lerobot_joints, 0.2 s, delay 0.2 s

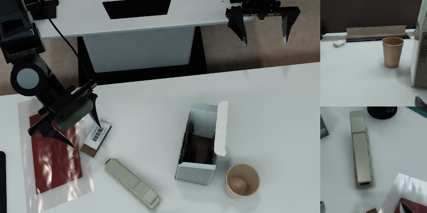R joints 14 92 60 -8 -18 -15, 426 -145 133, 62 47 -63, 59 -80 -1, 66. L joints -2 3 1 3 3 2, 252 284 158, 100 -7 -4, -7 -100 -2, 88. Camera 713 -12 951, -38 4 -93, 11 99 0
{"right_j1.pos": 14.0, "right_j2.pos": 91.5, "right_j3.pos": 60.5, "right_j4.pos": -8.5, "right_j5.pos": -17.5, "right_j6.pos": -14.9, "right_grip.pos": 76, "left_j1.pos": -1.9, "left_j2.pos": 3.1, "left_j3.pos": 0.6, "left_j4.pos": 2.9, "left_j5.pos": 2.9, "left_j6.pos": 1.7, "left_grip.pos": 100}

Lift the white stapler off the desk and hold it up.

{"right_j1.pos": 15.3, "right_j2.pos": 98.4, "right_j3.pos": 70.9, "right_j4.pos": -17.5, "right_j5.pos": -18.2, "right_j6.pos": -18.5, "right_grip.pos": 75, "left_j1.pos": -1.9, "left_j2.pos": 3.1, "left_j3.pos": 0.6, "left_j4.pos": 2.9, "left_j5.pos": 2.9, "left_j6.pos": 1.7, "left_grip.pos": 100}
